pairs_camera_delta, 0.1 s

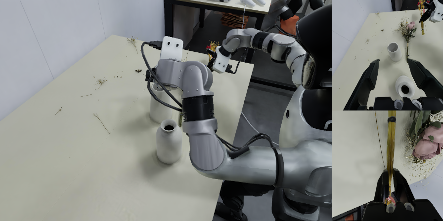R 181 -168 957, -43 54 72, -88 -43 -19, 7. L -8 -91 615, -13 -10 99, 97 18 15, 60. Camera 606, 0 -71 -70

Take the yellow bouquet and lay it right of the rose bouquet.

R: position x=+3 y=+18 z=+28 rotation rx=+0.3 ry=+3.4 rz=+2.0 grip=-7 | L: position x=+4 y=+6 z=+4 rotation rx=-1.0 ry=+1.4 rz=-0.8 grip=+1
